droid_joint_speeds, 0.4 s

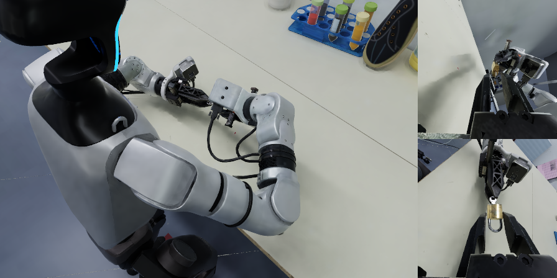R joints -45 -41 38 -2 6 -1 60, 281 8 93, 5 81 -58, 82 30 49, 23. L joints -22 27 4 15 -63 68 -55, 270 50 85, 28 -95 10, -31 0 95, 17. Camera -121 -357 669, 43 44 -79, 71 -70 0

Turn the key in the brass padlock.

[0.00, 0.00, 0.00, 0.00, 0.00, 0.00, 0.00, 1.00, -0.01, -0.03, 0.00, -0.01, 0.00, -0.01, 0.03, 1.00]
